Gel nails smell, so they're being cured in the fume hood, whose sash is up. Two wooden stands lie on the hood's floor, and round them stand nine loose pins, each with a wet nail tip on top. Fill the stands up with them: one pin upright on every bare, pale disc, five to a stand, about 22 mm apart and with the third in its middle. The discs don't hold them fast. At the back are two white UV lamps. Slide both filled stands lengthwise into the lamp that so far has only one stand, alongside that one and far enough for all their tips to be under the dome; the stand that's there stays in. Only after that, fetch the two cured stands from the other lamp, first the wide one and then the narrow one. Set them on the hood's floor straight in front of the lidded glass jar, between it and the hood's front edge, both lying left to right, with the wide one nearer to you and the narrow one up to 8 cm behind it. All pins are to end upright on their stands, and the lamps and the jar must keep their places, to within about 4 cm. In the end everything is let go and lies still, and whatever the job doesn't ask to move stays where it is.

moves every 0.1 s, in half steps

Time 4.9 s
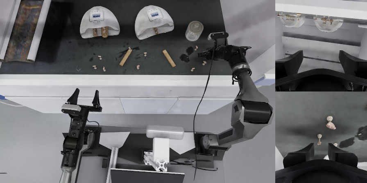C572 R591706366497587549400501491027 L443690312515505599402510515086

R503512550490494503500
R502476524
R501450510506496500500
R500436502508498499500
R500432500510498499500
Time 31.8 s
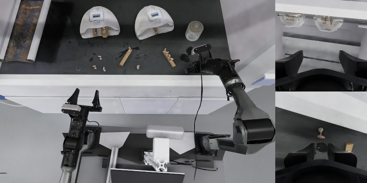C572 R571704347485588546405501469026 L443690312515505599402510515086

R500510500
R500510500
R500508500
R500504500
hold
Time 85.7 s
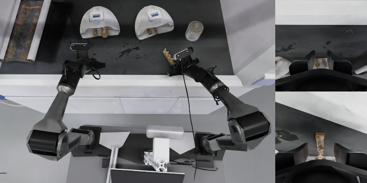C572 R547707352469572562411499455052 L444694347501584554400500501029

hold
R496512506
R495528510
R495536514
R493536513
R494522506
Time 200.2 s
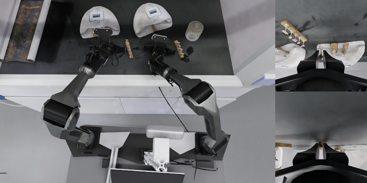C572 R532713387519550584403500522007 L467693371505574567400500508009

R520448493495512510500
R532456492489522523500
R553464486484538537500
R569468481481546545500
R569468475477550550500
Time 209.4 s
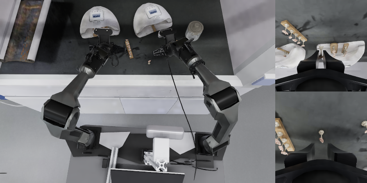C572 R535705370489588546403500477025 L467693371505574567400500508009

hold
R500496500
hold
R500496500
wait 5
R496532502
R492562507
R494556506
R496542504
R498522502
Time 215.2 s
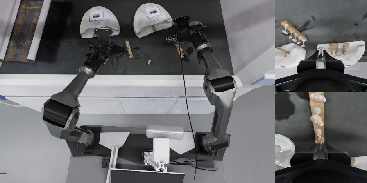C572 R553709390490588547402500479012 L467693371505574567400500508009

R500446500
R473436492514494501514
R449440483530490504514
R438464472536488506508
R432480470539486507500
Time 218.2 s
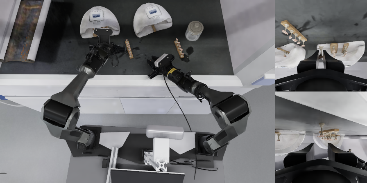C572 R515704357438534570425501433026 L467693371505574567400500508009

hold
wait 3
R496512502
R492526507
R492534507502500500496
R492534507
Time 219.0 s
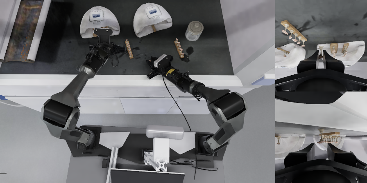C572 R514707358438534571425499434024 L467693371505574567400500508009

R494526504
R496524502
R496514500
R498506498
hold
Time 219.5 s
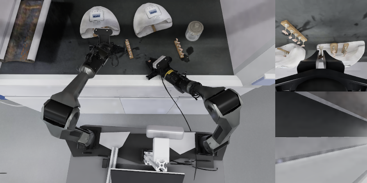C572 R514711359438533571425499434023 L467693371505574567400500508009

hold
hold
R500500498502498498484
R500500498500498498484
R500500498500498500493
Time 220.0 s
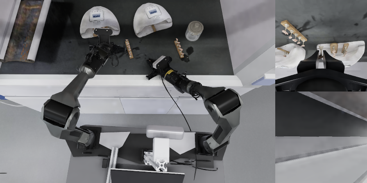C572 R514711359438533571425500434008 L467693371505574567400500508009

hold
hold
hold
hold
hold
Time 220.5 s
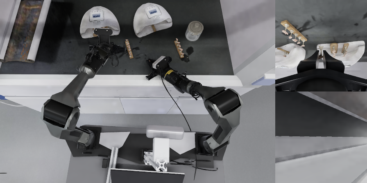C572 R513711359437533570426500433008 L467693371505574567400500508009

R500498500
R500494500
R500474506
R499452510498502500500
R511448541500512502500
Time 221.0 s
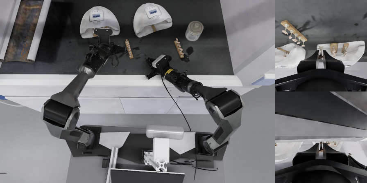C572 R512707359437533570426499433008 L467693371505574567400500508009

R525456571502522502500
R540474594504530502500
R551488609504534500500
R555500607502534500500
R555502599502530500500
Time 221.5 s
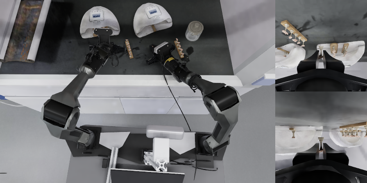C572 R518702377449529581415500447008 L467693371505574567400500508009

R552500589502528500500
R552500585502526500500
R549498579502524500500
R547496575502522500500
R530494562502514500500
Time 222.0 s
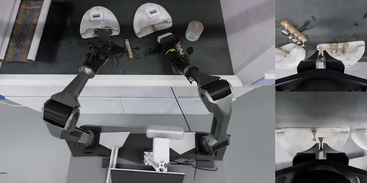C572 R527705393463528589408499462008 L467693371505574567400500508009

R516492553502508500500
R503490542
R497490538
R498488526
R503484514
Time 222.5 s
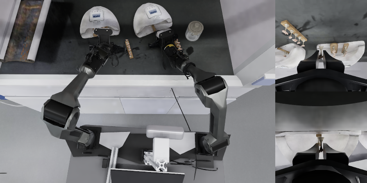C572 R526707401465528589407499463008 L467693371505574567400500508009

R506480506
R506476506
R506476506
R506476504
R506480504
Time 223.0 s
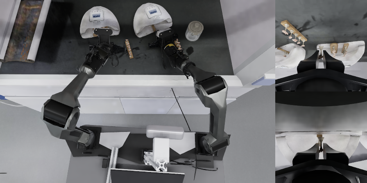C572 R526707401465528589407499464008 L467693371505574567400500508009

R504480502
R502482502
R500486500
R500492500
hold
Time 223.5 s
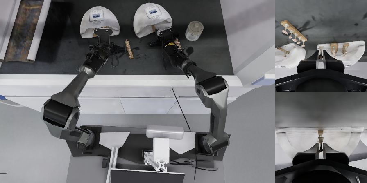C572 R527705401465527590407500464008 L467693371505574567400500508009

hold
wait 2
R497498510
R491494521
R488496529
R488510531
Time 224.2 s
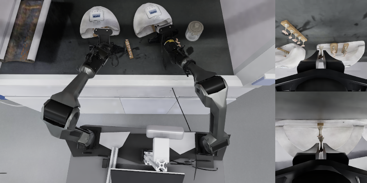C572 R525701405465525590407500464008 L467693371505574567400500508009

R490520531
R490522529
R492520525
R493516520
R493514516
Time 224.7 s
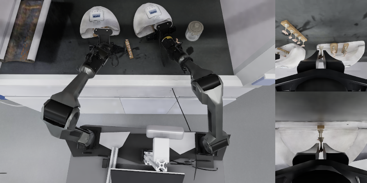C572 R524703410465526590407500464008 L467693371505574567400500508009

R493512514
R495512514
R495514514
R495512510
R496510504
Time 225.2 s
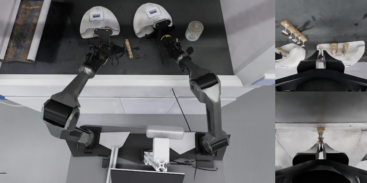C572 R523704413465527590407500464008 L467693371505574567400500508009

R498508502
R500506500
R498506500
R500508500
R500506500
R500504500
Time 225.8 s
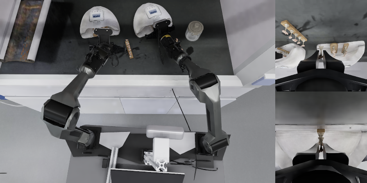C572 R523705413465527590407500464008 L467693371505574567400500508009

hold
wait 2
R500502502
R500504502
R498506502
R498504502
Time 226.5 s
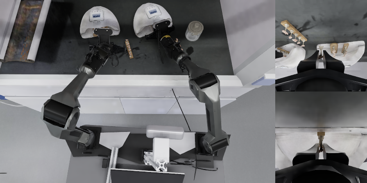C572 R523706413465528590407500464008 L467693371505574567400500508009

R498502502
R498500500
hold
hold
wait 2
R500498500502500502506
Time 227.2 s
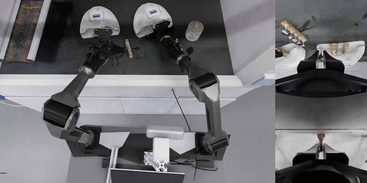C572 R523707413465528589407500464008 L467693371505574567400500508009

R500498500502500502506
hold
hold
R500504498
R500504500
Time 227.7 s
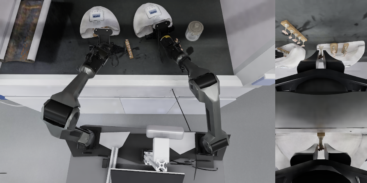C572 R522706413465527590407500464012 L467693371505574567400500508009

R500502500500500498507
R500502500500500498507
hold
hold
hold
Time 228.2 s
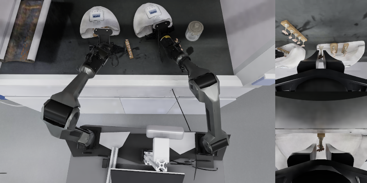C572 R522706413465527590407500464019 L467693371505574567400500508009

hold
R501500492
R505498486
R507496480
R507484478
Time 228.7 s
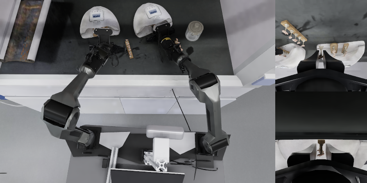C572 R523710411466530589407500464019 L467693371505574567400500508009

R508474473
R512472467
R515474455504500502505
R519474447504500502505
R515476453
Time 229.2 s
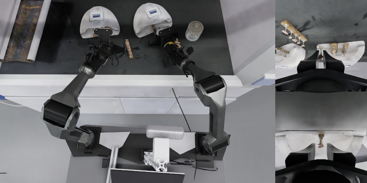C572 R527706402466529589407500464023 L467693371505574567400500508009

R511480461
R507484478
R501490488
R498494496
R498496498
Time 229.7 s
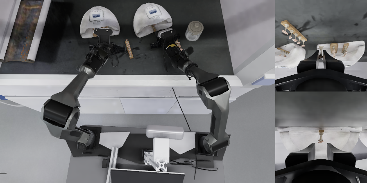C572 R528704399466528590407500464023 L467693371505574567400500508009

R498496498
R498496498
R498496498
R498498498
hold
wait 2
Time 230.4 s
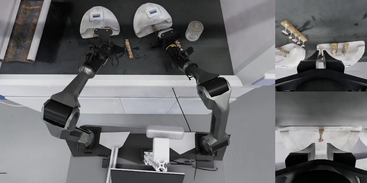C572 R528704399466527590407500464023 L467693371505574567400500508009

R509482477498500500512
R517466457496500500512
R535462428494502498512
R550468409492504499507
R567492395490508497500 L524500504504502500500
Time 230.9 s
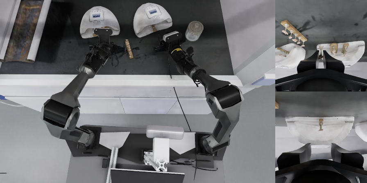C572 R533695386466528590407500464040 L467693371505574567400500508009

R577508393488512497500 L549500507510502499500
R587520398488512497500 L567500512514502497500
R592526404490512497500 L571500515516502497500
R595538422492512497500 L569500515514502497500
R594550436492510497500 L567496516516502499500
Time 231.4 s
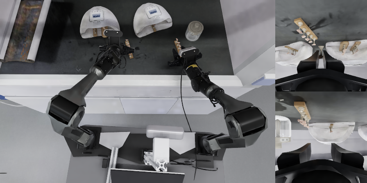C572 R551695365474532591404500473040 L479694373507568573400500509009

R576564463492508497500 L565494518516504499500
R557574480492506497500 L565494518516502499500
R530576500492502499500 L563492520516502499500
R513580511492500499500 L563492520516502499500
R503570512490500499500 L578494527522498499500
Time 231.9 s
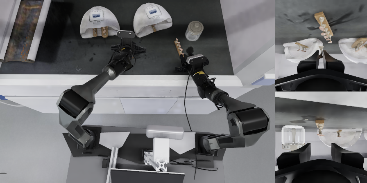C572 R560702361477531592403501475040 L493696376510561579401501512009

R503556508490500499500 L592494534528494500500
R504546504490500499500 L601498541532490500500
R504542502490500499500 L593496546536486500500
R504544502488500499500 L578494551536484502500
R504544502488502497500 L566488554538482501500
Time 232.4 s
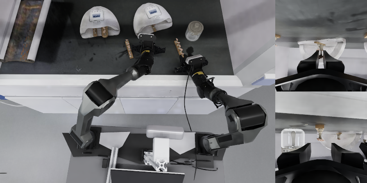C572 R560705362476532592403500475040 L518703384513547587401503513009

R504534500490502499500 L544484555534478502500
R504522500494500498500 L524478559532476502500
R502512500 L504472558530476502500
R502506500 L490468557528476502500
L479460549524478502500
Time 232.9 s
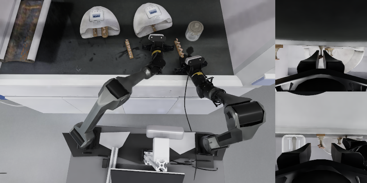C572 R560708362477535591403500475040 L529711393509538592400503509009

L471452546520482505500
L466450532516484505500
L461450521514484507500
L463450512514484505500
L465450510512484505500
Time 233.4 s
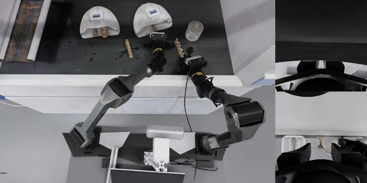C572 R560708362477536590403500475040 L530711397508536593400502508009

L463450510512484503500
L462450508512484505500
L466454508512486503500
L472456506510490503500
L482462503508492501500
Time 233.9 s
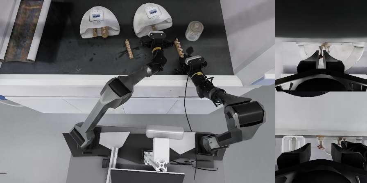C572 R560708362477536590403500475040 L526708398503533594400500503009

L490474503506496500500
L494488500
hold
hold
L502506498
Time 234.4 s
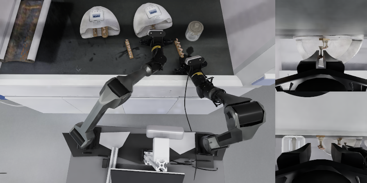C572 R560708362477536590403500475040 L525704399502530595400500501009

L500508498
L500508500
L500506500
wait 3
L501500510
L501498520
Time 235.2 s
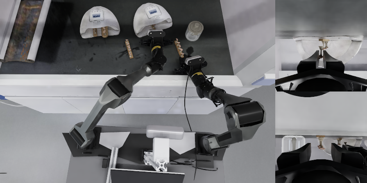C572 R560708362477536590403500475040 L525704399501530595400501501009

L504498528
L504500532
L506504528
L506506526
L507506520
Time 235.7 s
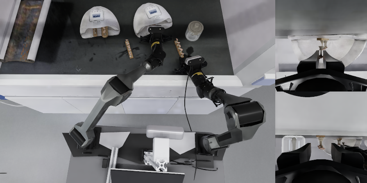C572 R560708362477536590403500475040 L524704405500530595400500500009

L509504517
L511502515
L513500513
L513502513
L513504513
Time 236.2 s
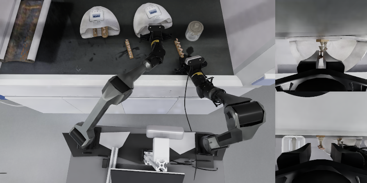C572 R560708362477536590403500475040 L524705407499530595400500499009

L513502509
L512500505
L512498503
L512494503
L510496501
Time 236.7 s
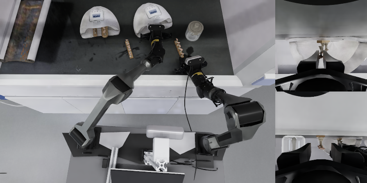C572 R560708362477536590403500475040 L524706409500531595400500500009

L508498499
hold
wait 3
L500502502
L498504504
L498506504
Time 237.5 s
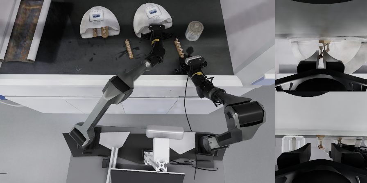C572 R560708362477536590403500475040 L525706409502531595400500502009

L500506502
L498504502
L500502500
L500502500
hold
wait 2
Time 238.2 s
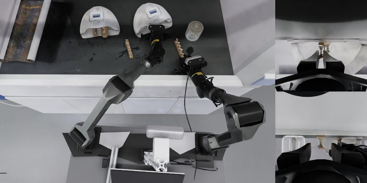C572 R560708362477536590403500475040 L525707409502531595400501502009

L500500500502500500506
L500502500502500502506
hold
L498504500
L498504500
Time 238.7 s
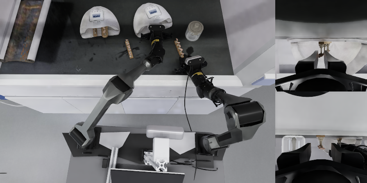C572 R560708362477536590403500475040 L525706409502530595400500502014

L498504498
L498504498498500500507
L498502500498500500507
L500496500
L500494500
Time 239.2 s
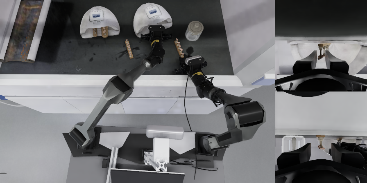C572 R560708362477536590403500475040 L525707409502531595400499502020

L500496500
L500494500
L501494492
L501494484
L499492480
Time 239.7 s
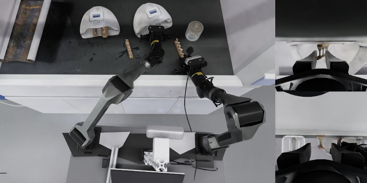C572 R560708362477536590403500475040 L524708408501532595400500502020

L500490476
L504486466
L505484458
L500480444
L496476432
